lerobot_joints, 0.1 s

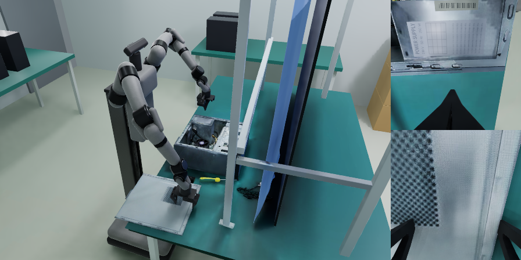R joints -63 35 -112 -62 22 7 -33, 367 -293 15, -7 0 -100, 99 8 -7, 89. L joints -60 97 -83 -131 -5 23 -53, 259 324 216, -2 0 -100, -100 -1 2, 0. Camera 774 -1207 1153, -29 77 -56, 93 36 0
{"right_j1.pos": -63.1, "right_j2.pos": 34.8, "right_j3.pos": -111.9, "right_j4.pos": -61.7, "right_j5.pos": 22.3, "right_j6.pos": 6.6, "right_j7.pos": -32.8, "right_grip.pos": 99, "left_j1.pos": -60.1, "left_j2.pos": 97.3, "left_j3.pos": -82.8, "left_j4.pos": -131.1, "left_j5.pos": -5.5, "left_j6.pos": 23.1, "left_j7.pos": -52.8, "left_grip.pos": 0}

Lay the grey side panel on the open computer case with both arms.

{"right_j1.pos": -63.2, "right_j2.pos": 36.9, "right_j3.pos": -114.6, "right_j4.pos": -65.9, "right_j5.pos": 23.0, "right_j6.pos": 8.5, "right_j7.pos": -31.2, "right_grip.pos": 97, "left_j1.pos": -60.1, "left_j2.pos": 97.3, "left_j3.pos": -82.8, "left_j4.pos": -131.1, "left_j5.pos": -5.5, "left_j6.pos": 23.1, "left_j7.pos": -52.8, "left_grip.pos": 0}
